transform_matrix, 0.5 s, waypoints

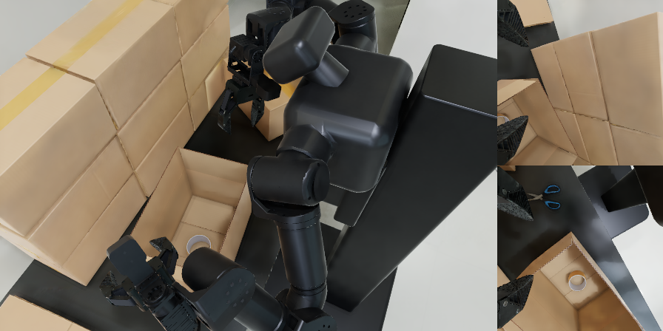R 231 -14 406, -5 26 -96, 49 85 20, 80. L 272 443 466, 75 -31 -58, -38 -92 0, 95. Camera -87 583 1229, 25 -50 -83, -90 -43 -1
right matrix: -0.872 0.487 -0.047 0.231 0.461 0.849 0.259 -0.014 0.166 0.204 -0.965 0.406; gripper: 0.080
left matrix: 0.538 -0.384 0.750 0.272 -0.220 -0.923 -0.315 0.443 0.814 0.004 -0.581 0.466; gripper: 0.095

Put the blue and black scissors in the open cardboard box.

right matrix: -0.875 0.483 -0.020 0.216 0.478 0.871 0.118 -0.098 0.075 0.094 -0.993 0.234
